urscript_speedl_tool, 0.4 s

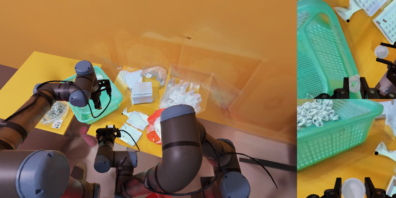R -228 1005 455, -6 53 85, 100 0 7, 38. L -279 885 531, 1 100 -3, 29 -3 -96, 20. Camera 1046, 0 84 55, 100 0 0

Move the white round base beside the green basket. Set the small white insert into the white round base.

speedl(in_tool([0.000, 0.000, 0.000, 0.00, 0.00, 0.00]), a=5) # right
rq_move(254) # right
speedl(in_tool([0.002, -0.004, -0.002, 0.01, -0.01, -0.01]), a=5) # left
rq_move(255) # left
